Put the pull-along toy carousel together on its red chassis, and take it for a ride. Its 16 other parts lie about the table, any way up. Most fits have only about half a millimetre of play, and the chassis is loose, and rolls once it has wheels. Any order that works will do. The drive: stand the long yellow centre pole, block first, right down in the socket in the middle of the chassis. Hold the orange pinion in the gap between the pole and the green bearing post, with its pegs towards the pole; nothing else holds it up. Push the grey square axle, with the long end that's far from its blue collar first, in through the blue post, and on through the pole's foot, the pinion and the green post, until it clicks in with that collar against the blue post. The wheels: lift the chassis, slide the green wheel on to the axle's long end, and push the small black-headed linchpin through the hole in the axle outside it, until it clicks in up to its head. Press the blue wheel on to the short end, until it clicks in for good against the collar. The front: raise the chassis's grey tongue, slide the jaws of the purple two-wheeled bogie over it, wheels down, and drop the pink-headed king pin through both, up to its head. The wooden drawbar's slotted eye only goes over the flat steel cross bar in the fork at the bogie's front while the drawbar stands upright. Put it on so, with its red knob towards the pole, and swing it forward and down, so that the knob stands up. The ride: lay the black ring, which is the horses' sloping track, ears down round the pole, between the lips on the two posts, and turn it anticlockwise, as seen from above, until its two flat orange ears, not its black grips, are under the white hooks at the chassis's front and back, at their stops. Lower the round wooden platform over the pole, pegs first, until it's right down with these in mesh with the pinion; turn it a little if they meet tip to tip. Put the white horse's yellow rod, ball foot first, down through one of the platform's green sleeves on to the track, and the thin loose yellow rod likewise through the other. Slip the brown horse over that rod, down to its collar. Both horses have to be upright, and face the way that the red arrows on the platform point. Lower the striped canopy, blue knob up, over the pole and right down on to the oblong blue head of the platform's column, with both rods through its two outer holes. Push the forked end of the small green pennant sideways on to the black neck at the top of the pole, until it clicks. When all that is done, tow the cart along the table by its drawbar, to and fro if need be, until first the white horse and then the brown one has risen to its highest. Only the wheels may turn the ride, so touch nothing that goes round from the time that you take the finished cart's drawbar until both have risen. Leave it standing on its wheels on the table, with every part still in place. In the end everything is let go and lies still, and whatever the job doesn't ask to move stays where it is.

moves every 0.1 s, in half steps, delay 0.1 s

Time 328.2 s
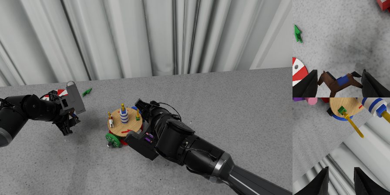C549 R507623343491562578426444537030 L437643357517580557543546423050

R459482492463528579500 L441372575586474504490
R450480493461526579500 L461362569591482498490
R442480497458526580500 L499360550591498488490
R438480500458524580500 L529360535592510482490
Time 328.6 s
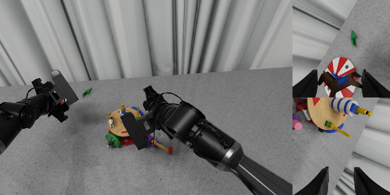C549 R504619341478573565463432564030 L429628369505549587553573456050

R434476502458524582500 L565374512585524476490
R431470504458524582500 L593384493579536467490
R431462506456524584500 L619404469567548466490
R431456508456524584500 L633418452559556465490
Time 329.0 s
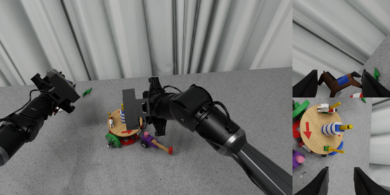C549 R499617341463576553494441580030 L437618372517518597560576475050

R435452512454522586500 L634432440547556468490
R436448514452522586500 L631444434541556470490
R444446517452522586500 L621460433533552473490
R450446519452522586500 L613470432528550475490
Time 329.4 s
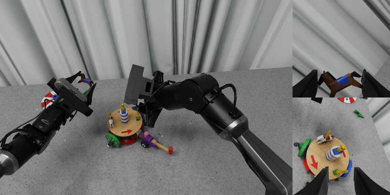C549 R493613342443572541523466591030 L456613365541495591567569473050

R462452521454520580500 L600476435524544476490
R472458521459518575500 L592478436520540480490
R482474518466516563500 L580480441518534482490
R488486517473516554500 L571480444518532484490
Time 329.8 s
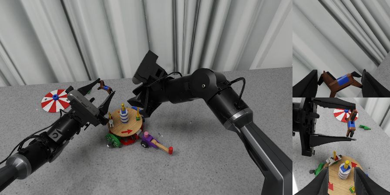C549 R491610344425559530538501592030 L473614357558485580568564464050

R488484517484514541500 L561480449517528486490
R487472515493510531500 L551478452515524487490
R485464513498508526500 L544478458513520487490
R483464510498508526500 L538478459513518487490
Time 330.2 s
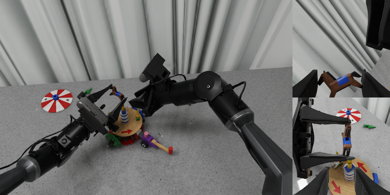C549 R491612345422556529541510591030 L480615353563482575566563459050

R483464508498508526500 L527476468513516489490
R481464508498508524500 L514474475513512491490
R485468509498508522500 L508472479513510491490
R488476503496504518500 L508470479513510491490
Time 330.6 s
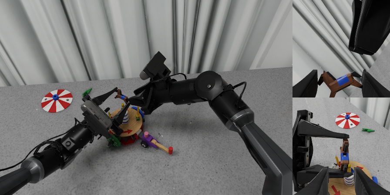C549 R491611346420552531542511590030 L483615351566481573566562457050

R490482499497502514500 L508470479513510491490
R492488497497500508500 L508470479513510491490
R496494498 L508474481513508493490
R498496498 L505482484509506495490
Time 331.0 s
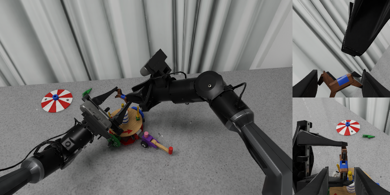C549 R489608346418548531543515589030 L483613350566478571566562458050

L503488490504504496490
L503494494
L500498498
L500498498
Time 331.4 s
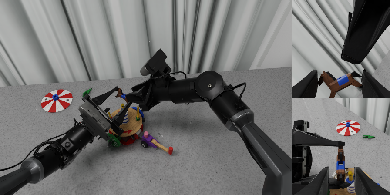C549 R489608346418548531543515589030 L484612348568475569566562458050

hold
R490504503
R479508506
R471512509
R468516515
R472518516500502500500
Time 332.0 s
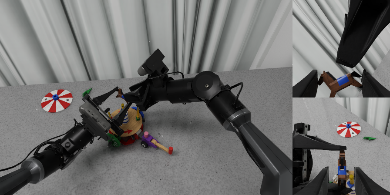C549 R486609347417547531542515590030 L484612348568475569566562458050

R477516514
R485512513
R489512511
R493510509
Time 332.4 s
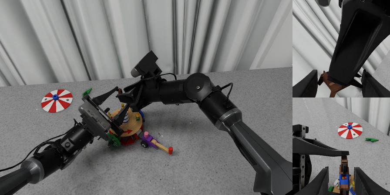C549 R483610348417547531542515589030 L484612348568474569566562458050

R495506508
R495504506
R495504506
R498504504
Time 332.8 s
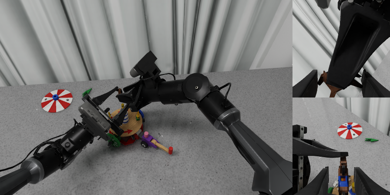C549 R483611348417547531543515589030 L484612348568474569566562458050

R500504504
hold
hold
R500500500500500500470
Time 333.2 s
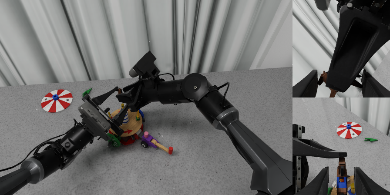C549 R483611349418547532543515589030 L484612348568474569566562458050

R500500500500500500470
R500500500500500500485
R500500500500500500490
R500500498500500500490
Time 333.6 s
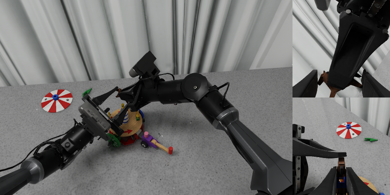C549 R483611349418547532543515589011 L484612348568474569566562458050

R500500500500500500490
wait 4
L500500502500500500514
L500500502500500500512
L500500500500500500509
hold
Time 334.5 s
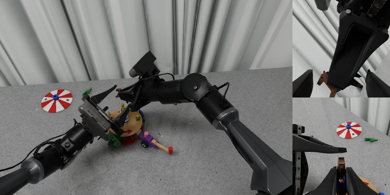C549 R483611349418547532543515589011 L484612348568474569566562458061

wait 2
L472510473
L445522447
L442512428479496492500
L453494423459492484500
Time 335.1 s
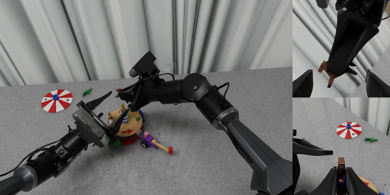C549 R483611349418547532543515589011 L478614341567477571567560456061

R501470494494508495490 L461496422442490479500
R503440488491514491490 L459514424432488476500
R511448487483528484490 L460542432430488475500
R517472488480536478490 L466558439430490475500
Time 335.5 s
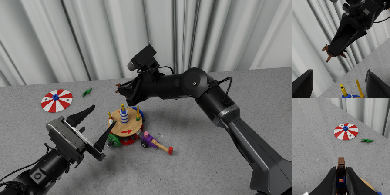C549 R483605349421550535548516586011 L471611328560490579576538447061

R528504501478550474490 L480564456438492480500
R537520513482558474490 L491564471445494483500
R542530528488566477490 L507556493459496490500
R545534536496568480490 L515550507469500493500
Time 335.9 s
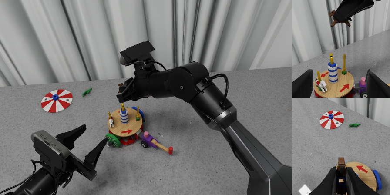C549 R485605347439565545570517569011 L467618319555509583583508444061

R544532540503566484490 L517536512482502500500
R542528542509562487490 L515524511490502503500
R536532540513554487490 L515516511497502508500
R533538537517546488490 L513512511501504508500
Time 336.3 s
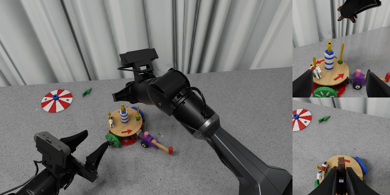C549 R489610350462570560590514541011 L467622319555516582584497445061

R529540535517538488490 L513512511501504508500
R523536534519530490490 L513512511503504508500
R517532532519522490490 L509508511503502506500
R516530528519518490490 L503500506
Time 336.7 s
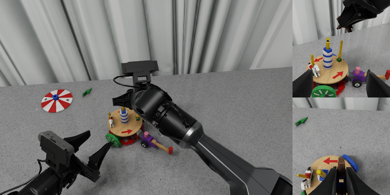C549 R492619352478570568597510521011 L468623320555518581583498444061

R516524526519512488490 L502494504
R516520524517508488490 L500494502
R516506522515504487490
R514494517515502487490
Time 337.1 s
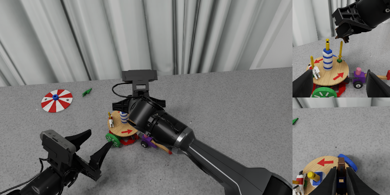C549 R492626354483569570598510514011 L469623320555517582583500444061

R517488516515500487490
R517486516515500487490
R517486516515500487490
R516484518515500487490
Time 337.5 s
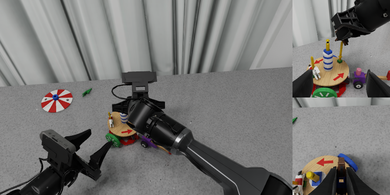C549 R492627354484568571599509514011 L469623320555517582583500444061

R515484515513500489490
R513486511511500491490
R509490507507500495490
R506492505
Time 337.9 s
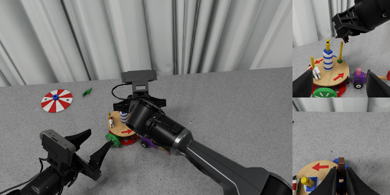C549 R493626356486566574599505514011 L469623320555517582583500444061

R504494502
R504494500
R504494500
R502496500
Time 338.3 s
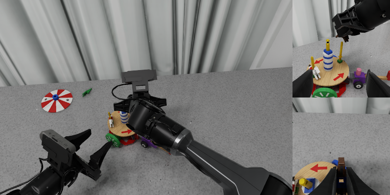C549 R493625356487565575599504515011 L469623320555517582583500444061

hold
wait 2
R502504500502500500490
R502510500
R500516500504500500490
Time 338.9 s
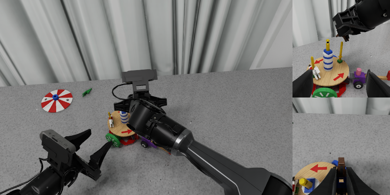C549 R494625356486565575599504515011 L469623320555517582583500444061

R498520500506502501490
R498516500
R496508498
R496504496
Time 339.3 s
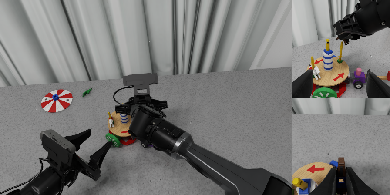C549 R494628356487562577599503514011 L469623320555517582583500444061

R496502496
R496504496
R496504496
R496504498
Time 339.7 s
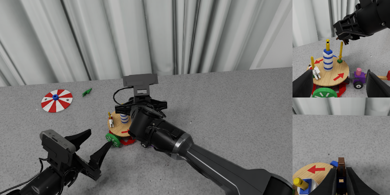C549 R494628356487562577599504514011 L469623320555517582583500444061

hold
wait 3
R500508500
R500514500
R500514500
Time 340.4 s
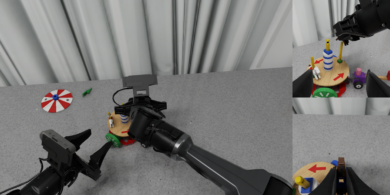C549 R494628356487562577599504514011 L469623320555517582583500444061

R498516500
R498516500
R498518500
R498518502
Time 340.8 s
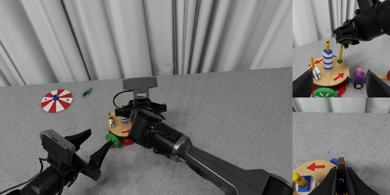C549 R494630356487562577599504514011 L469623320555517582583500444061

R498520502
R498518500
R498520500
R498522502
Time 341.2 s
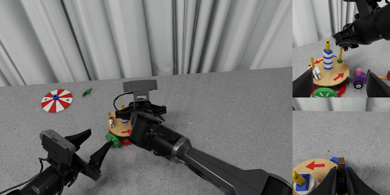C549 R494632356487562577599504514011 L469623320555517582583500444061

R498522502
R498524502
R498528502
R498528502
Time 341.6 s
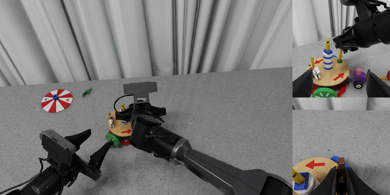C549 R493634356486561578599505514011 L469623320555517582583500444061

R498528502
R500528502
R500528500
R500528500
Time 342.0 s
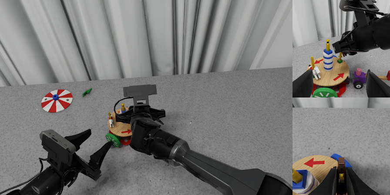C549 R493637356486561578599505514011 L469623320555517582583500444061

R500530502
R500528502
R502524502
R502518500
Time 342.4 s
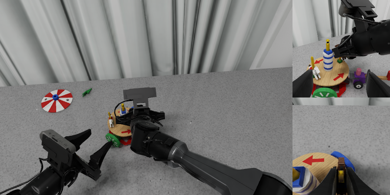C549 R493639356486561578599505514011 L469623320555517582583500444061

R502514500
R504512500
R504512500
R504512500
R504510500
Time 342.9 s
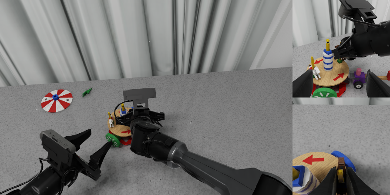C549 R493640356486561578599505514011 L469623320555517582583500444061

R504508500
R504506500
R504504500
R504502498
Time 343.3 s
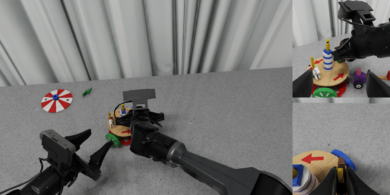C549 R493641356486562578599504514011 L469623320555517582583500444061

R504500498
hold
hold
hold
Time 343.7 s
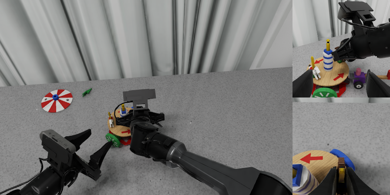C549 R493641356487562577599504514011 L469623320555517582583500444061

hold
R500500500500500500517 L449516525498484504500
R500500500500500500517 L397530549495468508500
R505478472500500500512 L368546578489460507485
R509456447 L369560590487460507485
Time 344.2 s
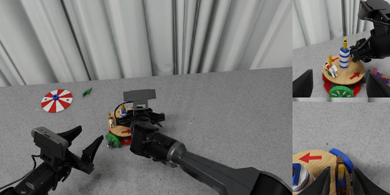C549 R494642355488562577599503513027 L456626328542520588590502456054

R508456455 L376564601486462505493
R502468474 L382556607488466503500
R499486492 L383548614490468499500
R500494498 L387546616492472497500
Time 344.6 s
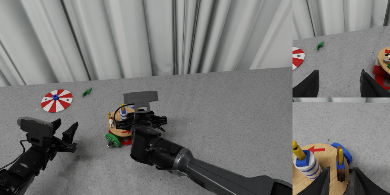C549 R494636349488562577599504513027 L434638346522530593597503476047

R498496498 L395544615494476497500
R498494500 L401540613496478496500
R498494500 L418534605498482496500
R498494500 L429528598500486496500
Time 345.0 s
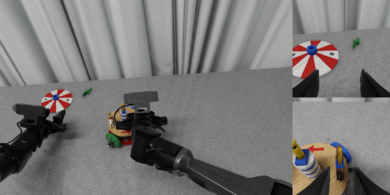C549 R494636349488562577599503513027 L417649366510535593599501489047

R498496500 L446516583504490498500
L457508572506492499500
L469496555506494499500
L478486546506494499500
